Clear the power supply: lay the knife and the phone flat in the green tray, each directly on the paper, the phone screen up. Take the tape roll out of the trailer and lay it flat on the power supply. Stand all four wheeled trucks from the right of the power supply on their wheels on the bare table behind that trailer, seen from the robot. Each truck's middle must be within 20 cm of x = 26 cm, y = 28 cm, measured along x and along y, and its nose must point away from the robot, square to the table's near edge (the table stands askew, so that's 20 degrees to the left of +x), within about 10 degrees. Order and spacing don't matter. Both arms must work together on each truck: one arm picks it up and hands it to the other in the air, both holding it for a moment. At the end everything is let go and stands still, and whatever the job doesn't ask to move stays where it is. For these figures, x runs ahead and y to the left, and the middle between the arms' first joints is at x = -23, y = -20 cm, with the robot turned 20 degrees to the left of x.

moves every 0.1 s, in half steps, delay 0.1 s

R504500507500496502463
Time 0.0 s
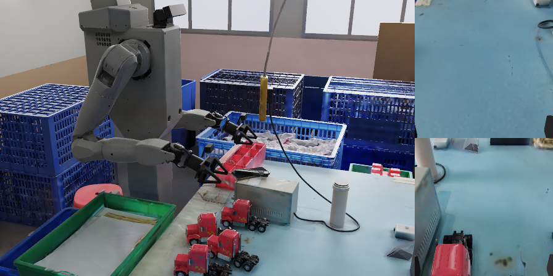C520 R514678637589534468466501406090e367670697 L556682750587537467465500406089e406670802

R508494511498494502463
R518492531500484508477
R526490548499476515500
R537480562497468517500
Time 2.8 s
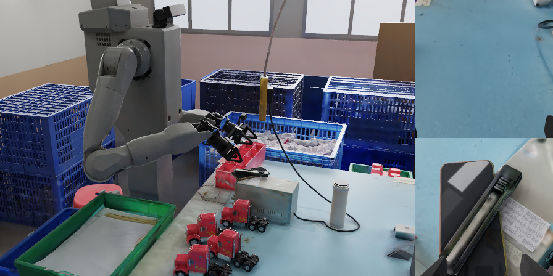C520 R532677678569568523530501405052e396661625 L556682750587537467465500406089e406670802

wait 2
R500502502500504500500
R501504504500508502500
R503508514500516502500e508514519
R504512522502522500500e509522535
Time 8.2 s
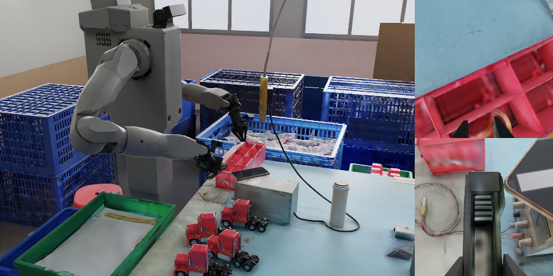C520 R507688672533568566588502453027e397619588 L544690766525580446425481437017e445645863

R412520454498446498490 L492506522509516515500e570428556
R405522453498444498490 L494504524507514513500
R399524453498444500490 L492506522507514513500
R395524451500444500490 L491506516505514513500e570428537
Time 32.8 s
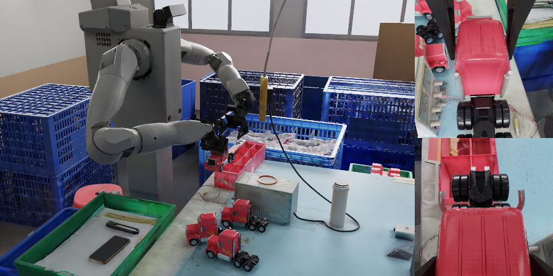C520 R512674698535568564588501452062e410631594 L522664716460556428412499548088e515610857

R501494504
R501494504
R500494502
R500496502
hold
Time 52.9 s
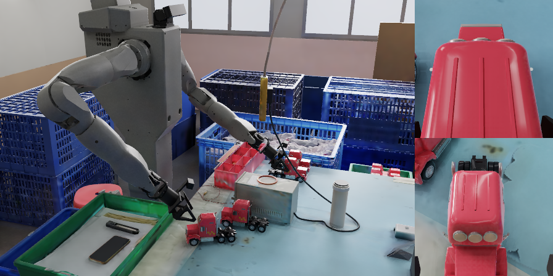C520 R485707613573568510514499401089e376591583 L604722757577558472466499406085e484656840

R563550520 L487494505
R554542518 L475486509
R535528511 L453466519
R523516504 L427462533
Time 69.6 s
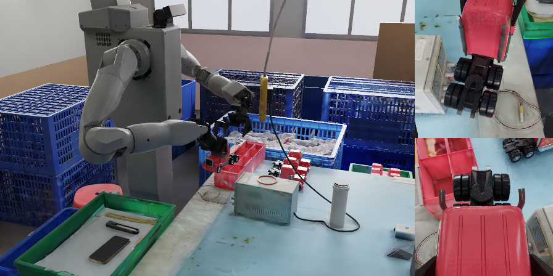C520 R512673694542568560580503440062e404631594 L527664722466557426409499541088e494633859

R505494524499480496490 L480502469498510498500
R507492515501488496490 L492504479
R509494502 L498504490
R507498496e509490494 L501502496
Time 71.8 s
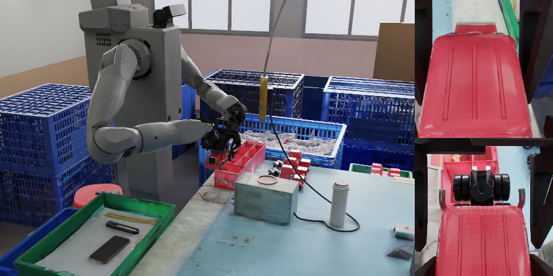C520 R512673699535567566588500453062e411631593 L512677701462557427411499546088e494649843

L497504494500500500460
L500502498500500500460
L500500500500500500460
L500500500500500500460
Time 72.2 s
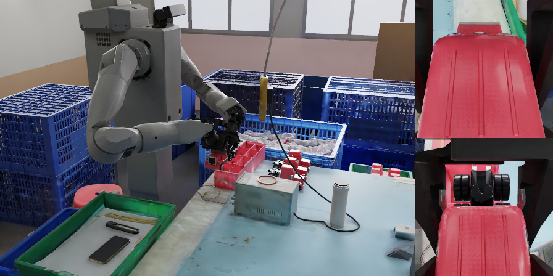C520 R512673699535567566588500453062e411631593 L513677700462557427411500546061e494650842

L500500500500500500460
L500500500500500500460
hold
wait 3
R500500500500500500529
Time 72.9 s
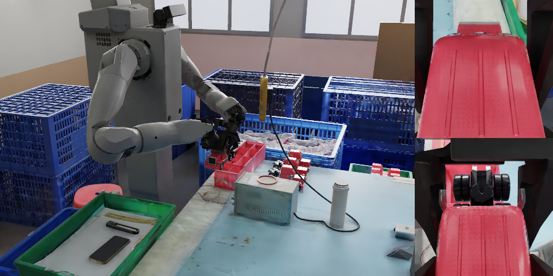C520 R512673699535567566588500453062e411631593 L513677700462557427411500546061e494650841

R500500500500500500529
R500500498498500500526
R498504498498500502507 L500496500
L498492498
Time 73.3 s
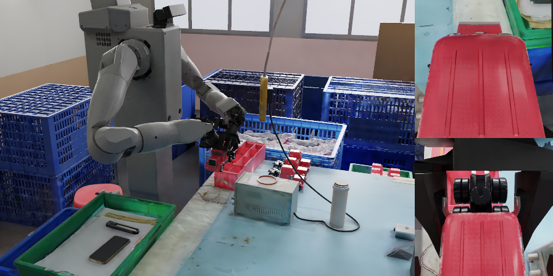C520 R513672699535566566588500453089e411631593 L513679701462558428411499546061e494650842

L498492498
L500496500
hold
hold
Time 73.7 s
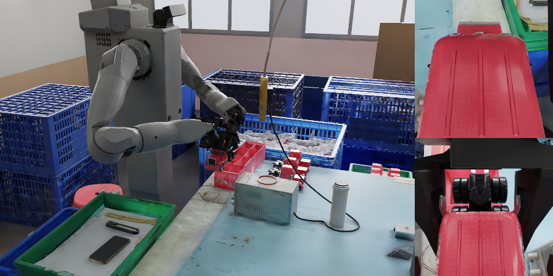C520 R513672699535567566588500453089e410630593 L512678701462558428411499546061e494650842

R496492491
R491484483
R481464463 L504500511
R474450450 L509500523
R470444439 L522502551
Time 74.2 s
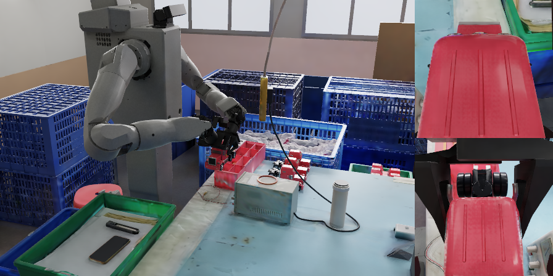C520 R510667695534567566588501453089e407626590 L513678701462557427411500546061e494649843

R469446437 L533502575502496500490
R471454447 L557500574504476499490
R475460456 L579494558504458499490
R482474471 L580492525502446502490
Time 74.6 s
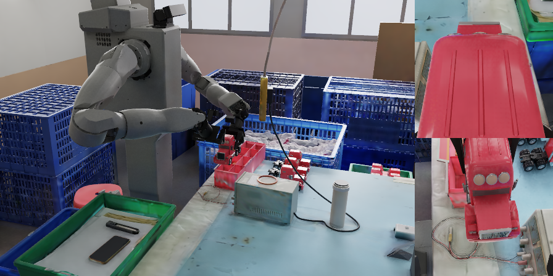C520 R505657684535567566588501453089e399612584 L524676713472557423406501535061e492643851

R488482482 L567492499501446504490
R496492493 L560494484498446502490
R498496498 L559494480498448502490e452562463
L560498482498450502490e452568450
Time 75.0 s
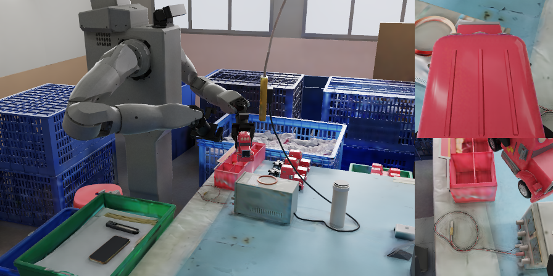C520 R503654681535567565588501452089e396607583 L542673714505558419400501494061e485645852

L557500481498450502490
L549508480498454502490
L553504479496456501490
L551508480496458503490
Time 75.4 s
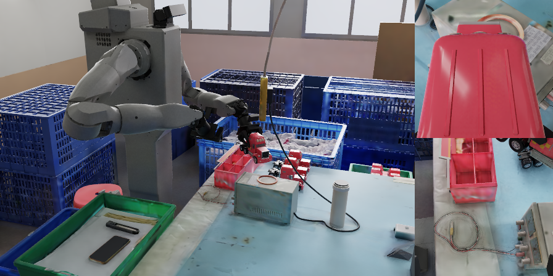C520 R503654681535567565588501453089e396607583 L556675712536558427410501456061e475659840

L549514482498460502490e476548429
L548518483498462500490e483540432
L550518484498464498490
L552526486498464500490
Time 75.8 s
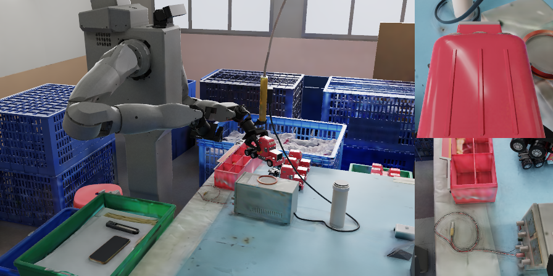C520 R503654681535567566588501453089e396607583 L565678710553559438424500435061e470668827

L549530482498464500490
L547546481500462500490e483530416
L554554483500460498490e490524416
L553576481498464498490
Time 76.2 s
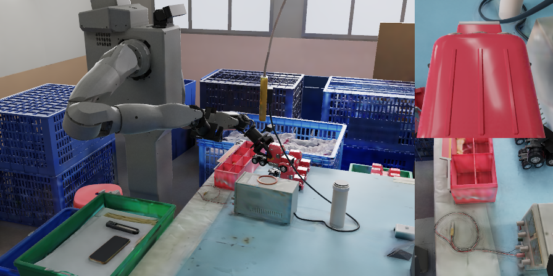C520 R503654681535567566588501453089e396607583 L577689709570559458449500414061e465675808

L552598484498464500490
L532612486500476500490
L516614487500488500490
L509594494
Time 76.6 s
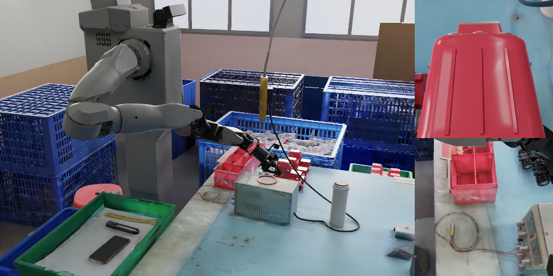C520 R503654681535567566588501453089e396607583 L584710706575558470465497407061e462678796

L504580501
L506540497
L505518493
L506500491
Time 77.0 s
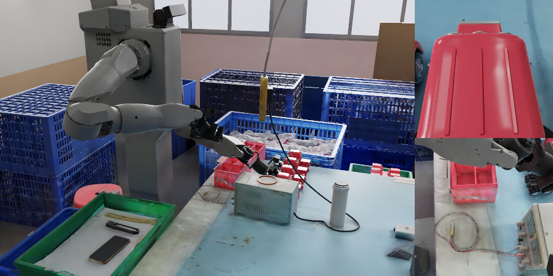C520 R503654681535567566588501453089e396607583 L585722709576559473467499406061e462678795

L502500491
L498500492
L498500492
L498500492
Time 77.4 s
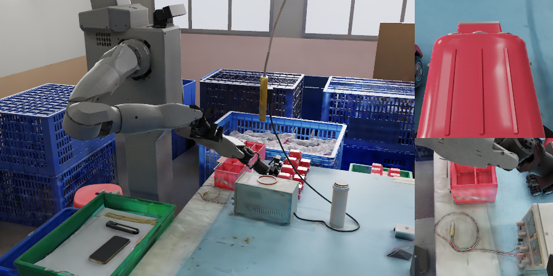C520 R503654681535567566588501453089e396607583 L586722708576558472467499406061e463678795

L498498492
L496500493
L498498492
L499498494
L497500494
hold
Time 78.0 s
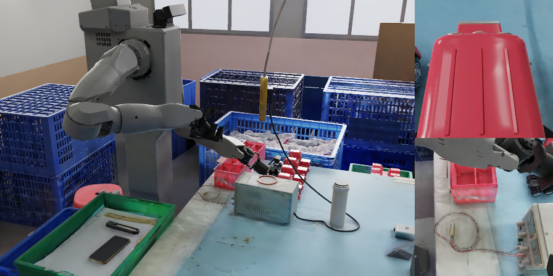C520 R503654681535567566588501453089e396607583 L585722708576558472466500406061e463678794

hold
hold
hold
hold
L500500500500500500529
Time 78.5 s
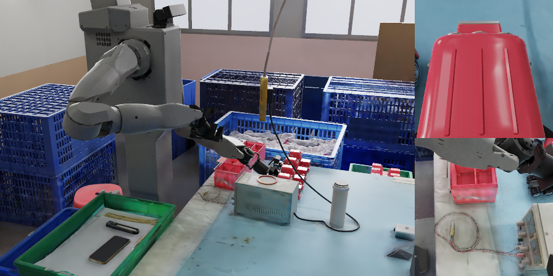C520 R503654681535567566588501453089e396607583 L585722708576558472466499406061e463678794

L500500500500500500529
L500500500500500500526
L501502504502500500507
L501502504
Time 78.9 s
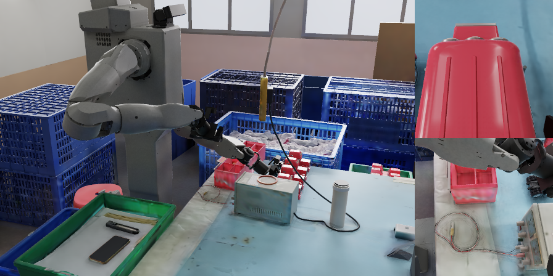C520 R503654681535567566588501453089e396607583 L585722707576558472466499406088e463678794

L501502504
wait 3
L491492504
L481484508
L454466517
L430462530
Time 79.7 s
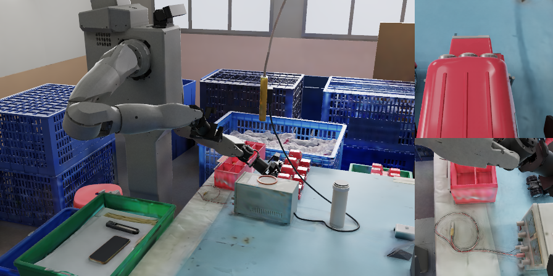C520 R503654681535567566588501453089e396607583 L583716706577556471465499406088e460678796

L423466532
L433468532
L456478523
L472486516
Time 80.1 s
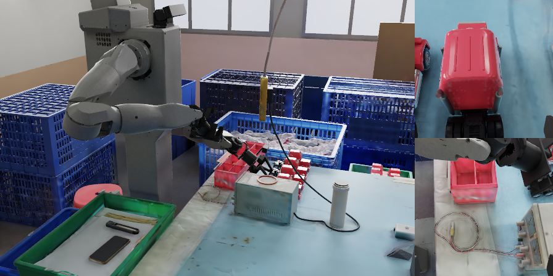C520 R503654681535567566588501453089e396607583 L571709711577557471465500406088e452678802

L486500511
L495502507
L499502506
L499502504
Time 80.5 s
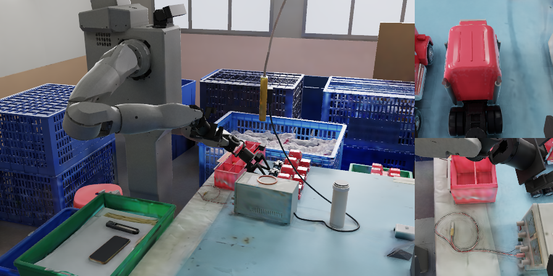C520 R503654681535567566588501453089e396607583 L568708712577557471465500406088e449678804

L499502504
hold
hold
hold
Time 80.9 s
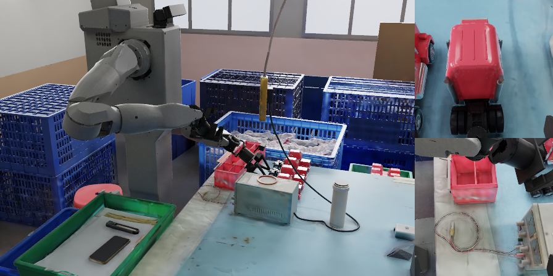C520 R503654681535567566588501453089e396607583 L568708712577557471465500406088e449678804

hold
hold
hold
hold
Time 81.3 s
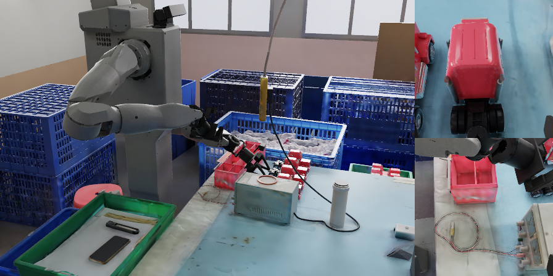C520 R503654681535567566588501453089e396607583 L568708712577557471465500406088e449678804

hold
hold
hold
hold
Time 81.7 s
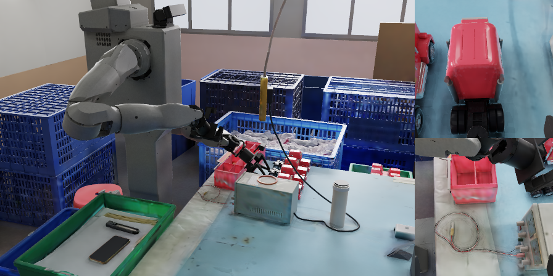C520 R503654681535567566588501453089e396607583 L568708712577557471465500406088e449678804

hold
hold
hold
hold
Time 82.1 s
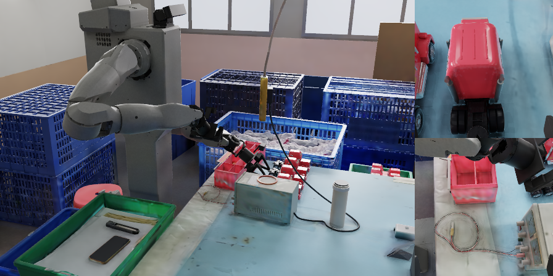C520 R503654681535567566588501453089e396607583 L568708712577557471465500406088e449678804

done
